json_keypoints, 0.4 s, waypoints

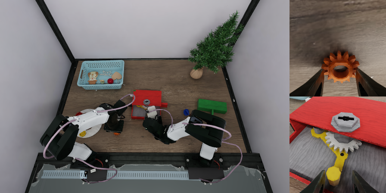R 257 -15 46, 83 26 -49, 31 -95 1, 33. L 168 180 25, 0 0 -100, -11 -99 0, 39. Camera -168 -8 952, 52 2 -85, 0 -100 -2
{"right": {"points": [157.5, -46.5, 104.3, 249.2, 10.5, 45.5, 265.6, -40.3, 46.1]}, "left": {"points": [168.0, 180.2, 144.7, 164.6, 150.7, 24.8, 171.1, 209.1, 24.6]}}

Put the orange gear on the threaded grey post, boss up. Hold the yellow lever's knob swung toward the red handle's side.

{"right": {"points": [159.8, -41.4, 107.9, 251.5, 17.1, 50.6, 268.3, -34.0, 50.5]}, "left": {"points": [168.8, 178.9, 142.5, 165.4, 148.1, 22.7, 172.1, 208.0, 22.3]}}
